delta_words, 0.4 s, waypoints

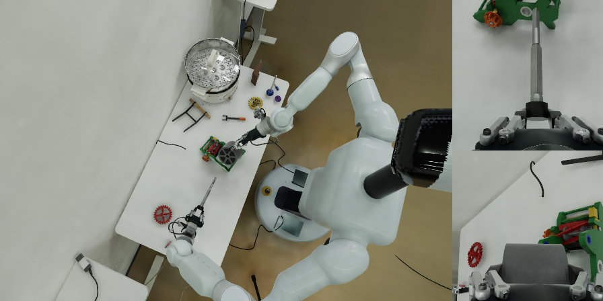R 21 1131 283, -72 65 -25, 43 70 58, 78. L -136 1254 -8, 19 79 59, 89 11 -44, 28. Camera 1336, 0 97 23, 100 0 0

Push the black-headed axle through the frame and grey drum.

R left 13 up 1 near 8 tipaway 9 cw 1 tipright 4 close 42 L left 38 up 30 near 26 tipaway 10 cw 1 tipleft 2 close 28
